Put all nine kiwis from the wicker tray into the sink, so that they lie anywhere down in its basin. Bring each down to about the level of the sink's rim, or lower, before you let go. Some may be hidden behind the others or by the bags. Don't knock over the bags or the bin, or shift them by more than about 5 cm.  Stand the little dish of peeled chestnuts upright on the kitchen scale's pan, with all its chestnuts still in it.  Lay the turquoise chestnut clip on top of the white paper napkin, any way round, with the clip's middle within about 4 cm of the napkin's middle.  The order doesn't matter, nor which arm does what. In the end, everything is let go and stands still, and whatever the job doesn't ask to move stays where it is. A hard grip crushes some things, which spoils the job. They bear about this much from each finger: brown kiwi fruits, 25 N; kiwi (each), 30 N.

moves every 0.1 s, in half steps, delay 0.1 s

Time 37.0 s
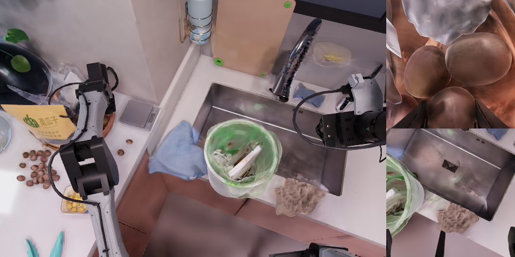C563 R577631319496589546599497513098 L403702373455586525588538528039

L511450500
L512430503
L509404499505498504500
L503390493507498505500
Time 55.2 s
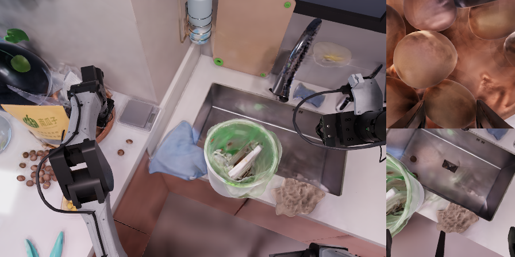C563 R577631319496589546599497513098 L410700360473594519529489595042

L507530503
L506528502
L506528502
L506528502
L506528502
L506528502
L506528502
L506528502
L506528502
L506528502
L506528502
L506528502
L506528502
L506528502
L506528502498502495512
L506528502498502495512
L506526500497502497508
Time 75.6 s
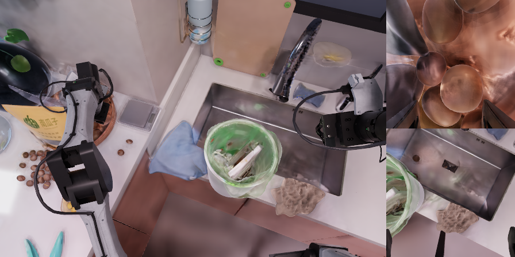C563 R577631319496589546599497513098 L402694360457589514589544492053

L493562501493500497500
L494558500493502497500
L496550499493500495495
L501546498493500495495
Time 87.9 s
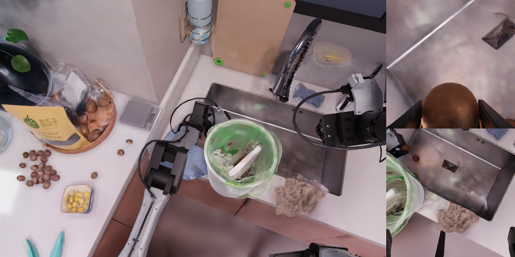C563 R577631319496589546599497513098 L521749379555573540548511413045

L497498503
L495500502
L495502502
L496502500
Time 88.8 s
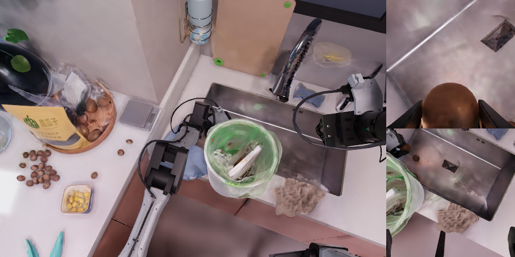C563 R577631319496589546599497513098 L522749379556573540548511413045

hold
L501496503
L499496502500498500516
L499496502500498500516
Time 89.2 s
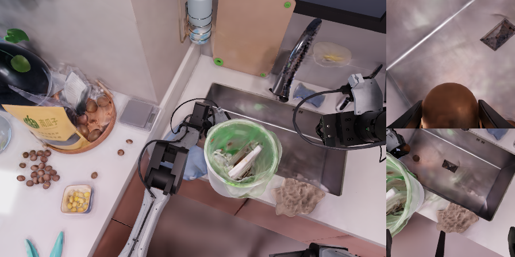C563 R577631319496589546599497513098 L522750379556573540548511413047

L499496502500498500510
hold
hold
hold
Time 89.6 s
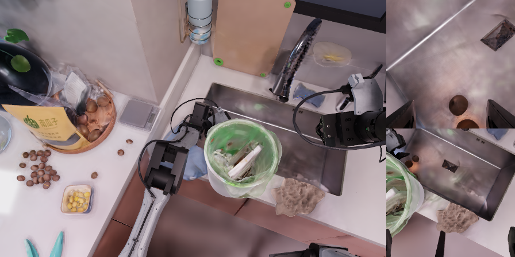C563 R577631319496589546599497513098 L522750379556573540548511413060

L496478505
L493458506
L480416507500496500500
L472370510500492500500
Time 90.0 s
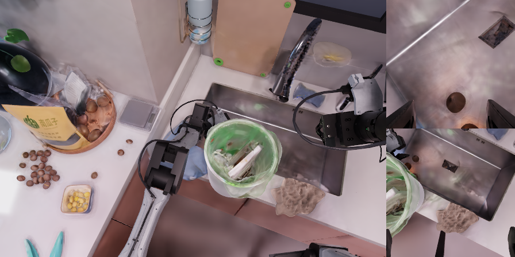C563 R577631319496589546599497513098 L521751377555574538548510413060

L446338511503478499500
L454364518505478498500
L438380505503470499500
L423400493498460499500
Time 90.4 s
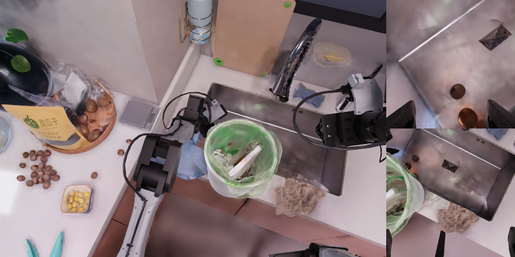C563 R577631319496589546599497513098 L515732377552574542554509416060

L403406467491452501500
L394384474496446500500
L392364489500442500500
L393366491502440501500
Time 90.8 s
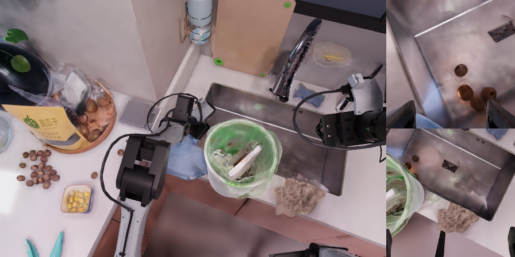C563 R577631319496589546599497513098 L501720369541578547571505429060

L392380484497440501500
L391406471491440501500
L390424462487440501500
L391436460486440503500
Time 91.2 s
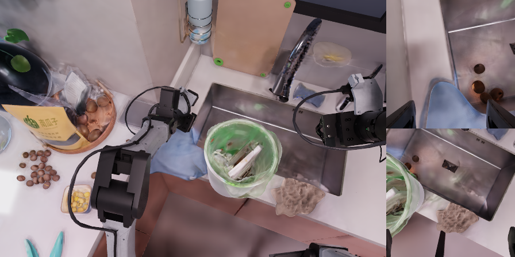C563 R577631319496589546599497513098 L485701368526578557588506452060

L395440460486440503500
L399446461486442503500
L402452460486442503500
L425470467488456502500
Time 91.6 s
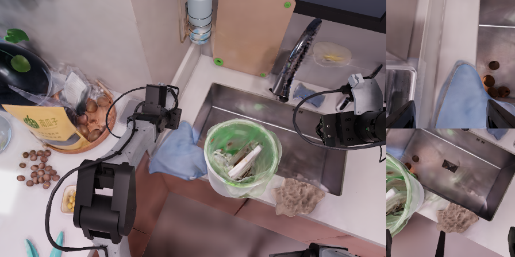C563 R577631319496589546599497513098 L471692363510581558597504477060

L425474467488456502500
L422474469488452502500
L412472467486446503500
L406464471488442504500
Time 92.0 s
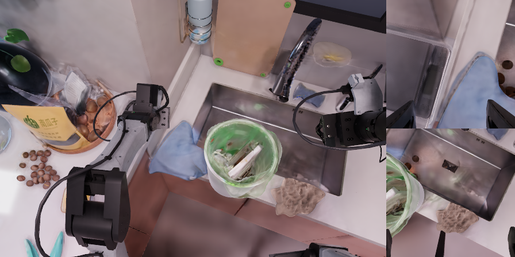C563 R577631319496589546599497513098 L462690360500584555600504495060

L406460475491440505500
L408458476493440506500
L410466472491440505500
L408470471491438505500
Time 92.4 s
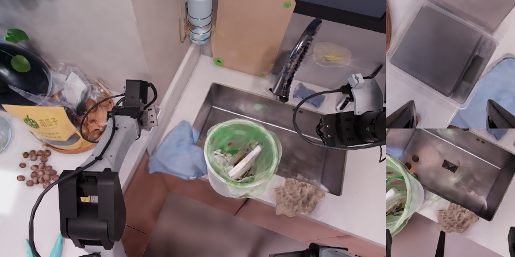C563 R577631319496589546599497513098 L447687355483587546597505525060

L406476471490438504500
L408486467487438506500
L408502465483438506500
L412514460481440505500
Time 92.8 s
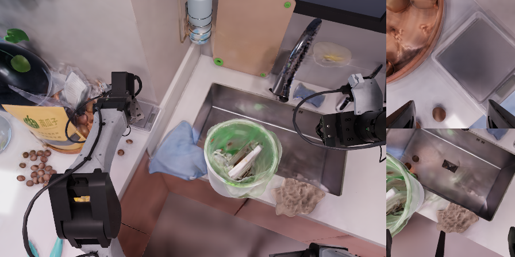C563 R577631319496589546599497513098 L434682353471587539586506551060

L437516464481456505500
L441514463483460506500
L446508468485462505500
L446506474485462505500
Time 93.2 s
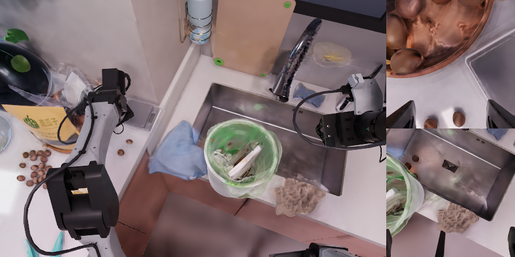C563 R577631319496589546599497513098 L425683350464589527573509568060

L452508474487470506500
L458510475487474506500
L466510473487478506500
L468508478487480506500
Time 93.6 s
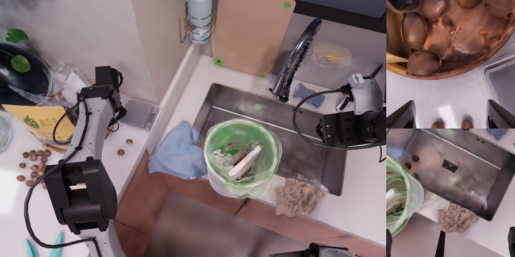C563 R577631319496589546599497513098 L420683349461590520563510577060

L465508479487480506500
L466508478487480506500
L468508478487482506500
L469508477487482506500
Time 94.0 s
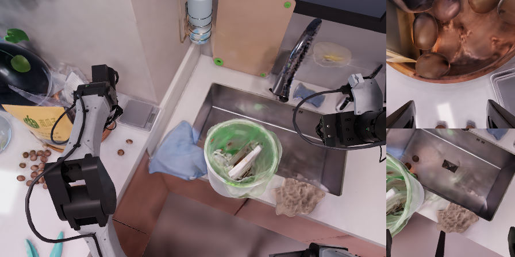C563 R577631319496589546599497513098 L417683348460590516557511581060

L474506479487486506500
L480506481489490506500
L483506482489494506500
L487506484489494506500
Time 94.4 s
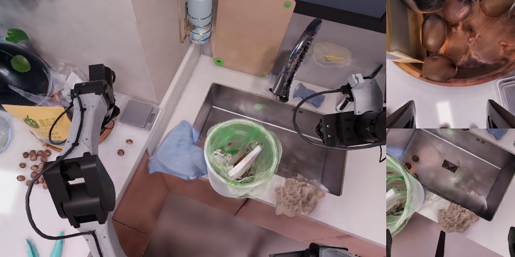C563 R577631319496589546599497513098 L415683347459590513552512584060

L487506484489496506500
L486506486489496506500
L488506487491496505500
L491504490494498504500
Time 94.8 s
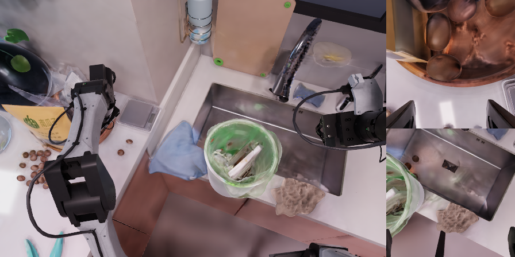C563 R577631319496589546599497513098 L414684346458590510551515585060

L494500493
hold
hold
hold
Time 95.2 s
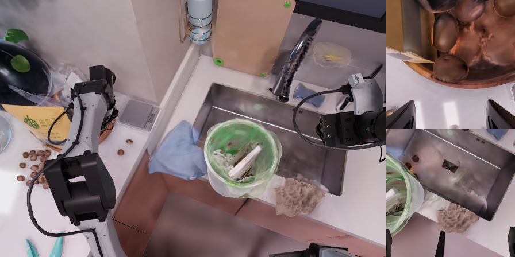C563 R577631319496589546599497513098 L413684345456589507550518585060

hold
L494514504
L487528506
L475554507501500498500
L472574506
L474576505500502496500
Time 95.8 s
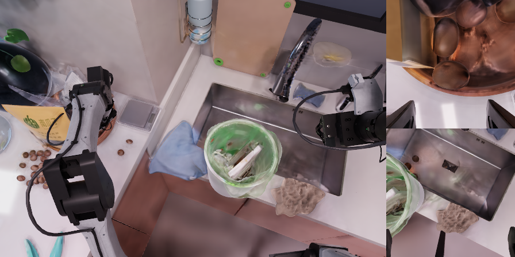C563 R577631319496589546599497513098 L410687345456589508549517586060

L482566508500504496500
L488550513503506497500
L490542513504506495500
L494542509502506494500
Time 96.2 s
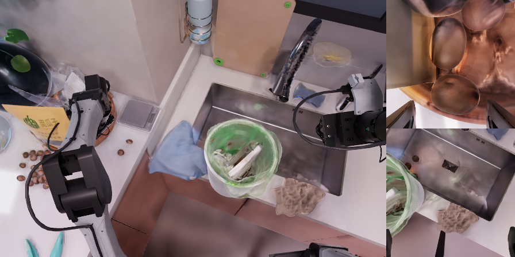C563 R577631319496589546599497513098 L406695345455589507548518586060

L497540507500504494500
L499536504500504496500
L501536503500504496500
L501532503500504496500
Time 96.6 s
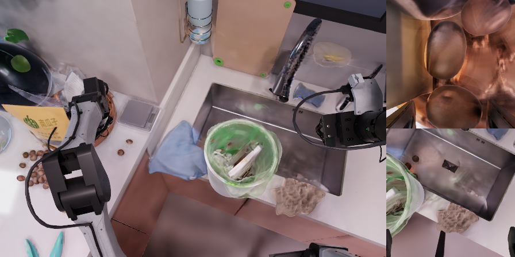C563 R577631319496589546599497513098 L404699346455589507548517586060

L499534504500504496500
L499530504500504496500
L499526504501504496495
L501520503501504496495
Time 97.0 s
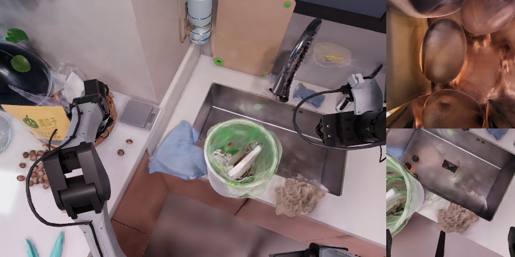C563 R577631319496589546599497513098 L403702346456589507549518585059

L503516503501504496495
L504514501501504496495
L504514501501502496495
L504512501501502496495
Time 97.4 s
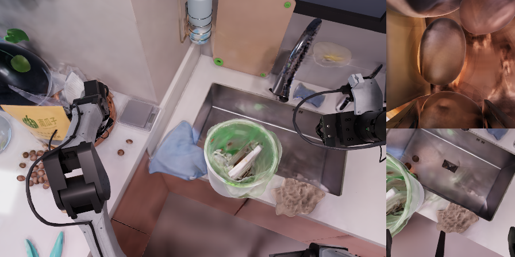C563 R577631319496589546599497513098 L403703346456589507550517585052

L503506503501502496495
L503506503501502496495
L504506501501500496495
L504506501501500496508
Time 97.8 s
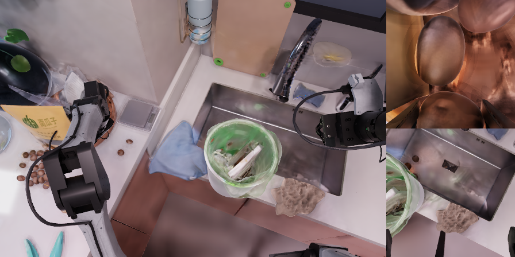C563 R577631319496589546599497513098 L403703346456590508550517585050

L504506501
L504504501
L502504501
L502504501
L502504501
L502504501
L502504501
L502504501
L502504501
L502504501
L502504501
L502504501
L509494510
L516484519
L526470532
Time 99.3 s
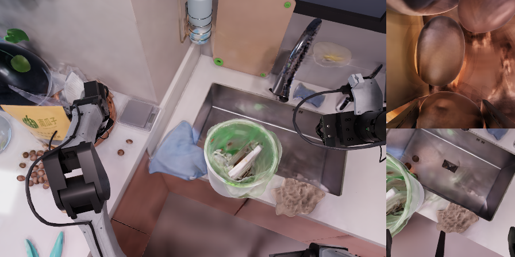C563 R577631319496589546599497513098 L404703347457590508550517585050

L534458539
L537440541
L545428533
L542410513495500502500
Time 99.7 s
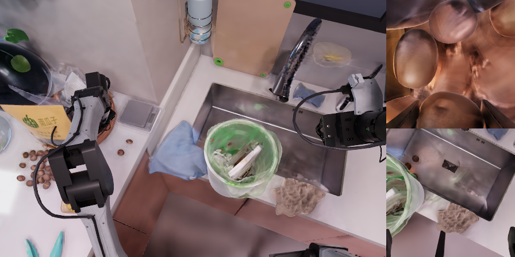C563 R577631319496589546599497513098 L406699354459590511551513585050

L541400490492502503500
L555412477492512503500
L572426475495522502500
L577432479499526504500
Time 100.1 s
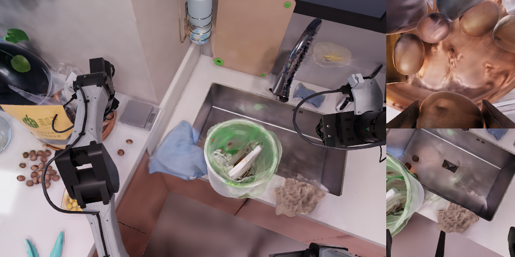C563 R577631319496589546599497513098 L412690357459591512554513583050

L585424491507536503500
L587422503514540503500
L569430504516534502500
L575442513518538503500
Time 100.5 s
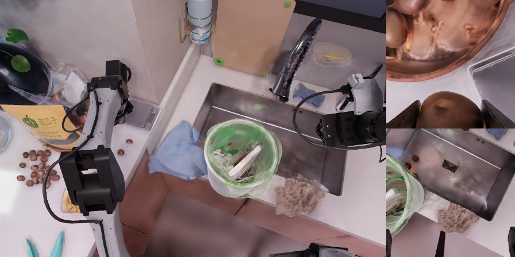C563 R577631319496589546599497513098 L425687355463592516568514572050

L580452515519542501500
L562454512516534502500
L571456518519538501500
L576456520523542501500
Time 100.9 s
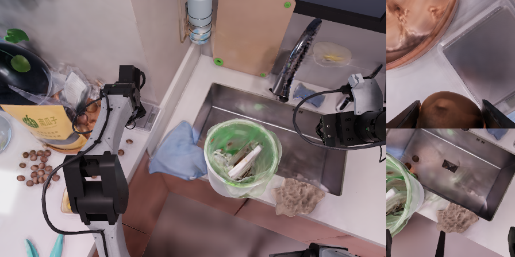C563 R577631319496589546599497513098 L436688355468592525580512559050

L588464516523548501500
L598464520524554499500
L601466528527556498500
L598470531529556499500
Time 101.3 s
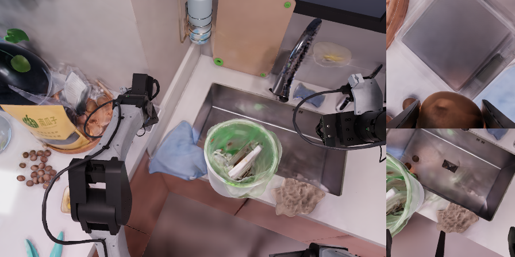C563 R577631319496589546599497513098 L448692354477591534592508539050

L595474532529554499500
L596478534529554499500
L572464536527540498500
L571468537525540497500
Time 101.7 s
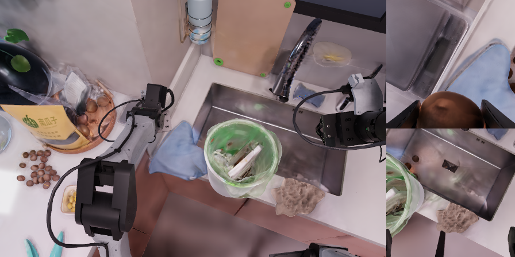C563 R577631319496589546599497513098 L462697355489590543599505514050

L575476539525542497500
L565480531522534498500
L572498529519538497500
L578514531519542497500
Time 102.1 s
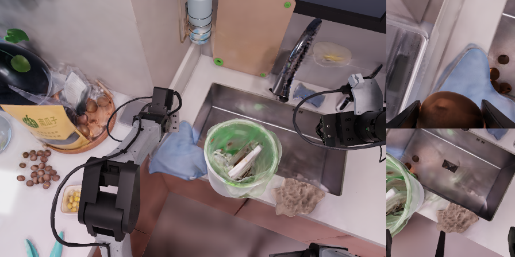C563 R577631319496589546599497513098 L470698359500586550600502497050

L568516530516536498500
L570528528513538499500
L576528531514540497500
L571520533516538498500
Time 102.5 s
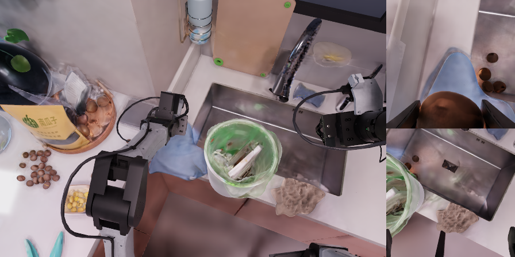C563 R577631319496589546599497513098 L478705361509585552598502480050

L576520537517540496500
L579518545519540497500
L577512549519538495500
L580512552521540496500
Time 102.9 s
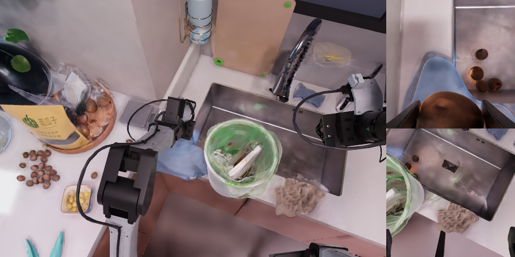C563 R577631319496589546599497513098 L486715363519584551593501463050

L583514551522542494500
L580512552522540494500
L582516548520540493500
L585520547520542493500
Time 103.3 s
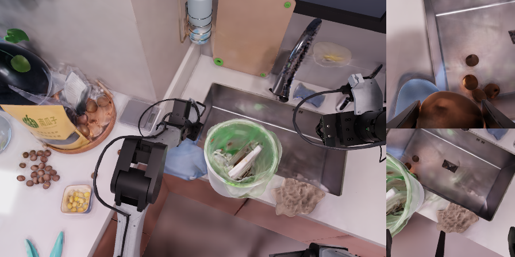C563 R577631319496589546599497513098 L495724368529582550585502447050

L583516546520540493500
L583520544519542495500
L585524541517542494500
L583524540517542494500
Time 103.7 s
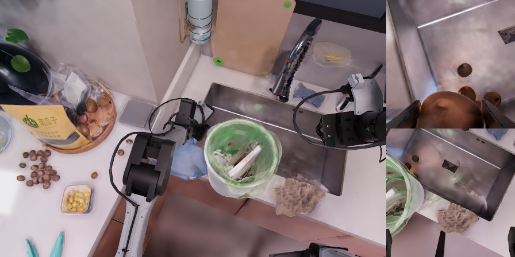C563 R577631319496589546599497513098 L504733373539579547574503433050

L579530530513538494500
L570534520510532496500
L563530515509528495500
L556524510506522496500
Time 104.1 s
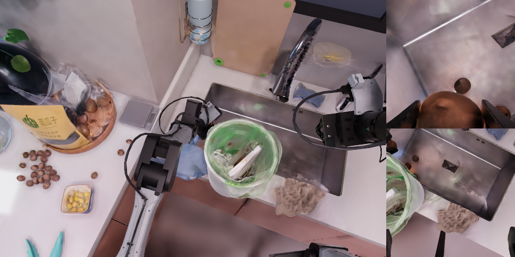C563 R577631319496589546599497513098 L512742378548576544563506422050

L548510509504518495500
L542502508504514495500
L539496509504512495500
L537496509504510495500
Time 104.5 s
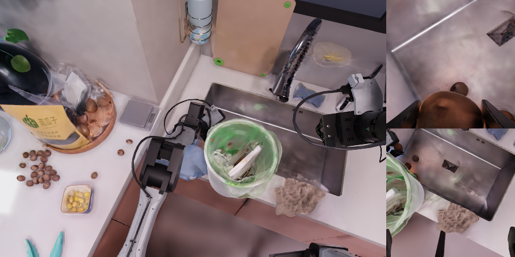C563 R577631319496589546599497513098 L515748378551575542558506419050

L535498505504510495500
L533498503504510495500
L535496503504508495500
L535494505504508495500
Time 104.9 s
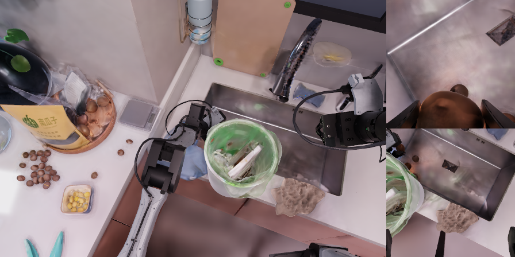C563 R577631319496589546599497513098 L516751379552575541556506417050

L534488507504508495500
L532482506504508495500
L530478506504506495500
L528478505503506497500
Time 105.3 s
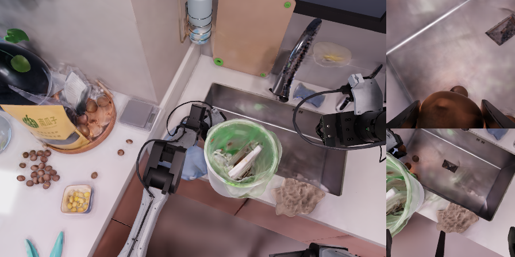C563 R577631319496589546599497513098 L517753379553574540555506417050

L528478505503506497500
L528478505504506495500
L525480503503504497500
L515488500
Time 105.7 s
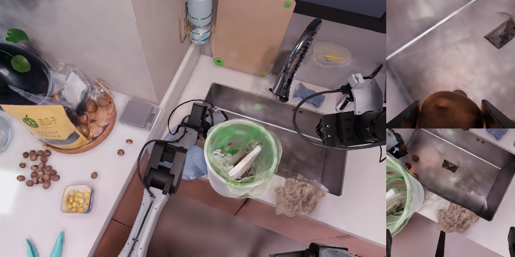C563 R577631319496589546599497513098 L519752379554574540554506416050

L506492502
L500492506
L497492507
L496494505
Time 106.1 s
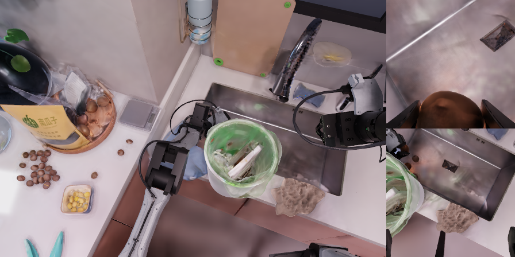C563 R577631319496589546599497513098 L521751379555573540553506415050

L495498502
hold
hold
L500500500500500500516
L500500500500500500516
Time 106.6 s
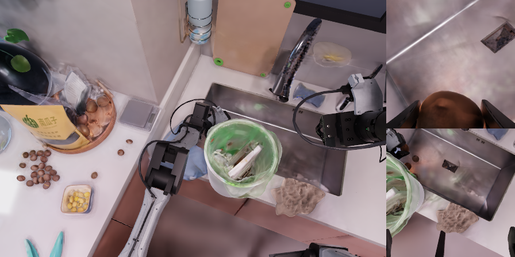C563 R577631319496589546599497513098 L521751379555573540553507415053

L498500499500500500510
hold
hold
hold
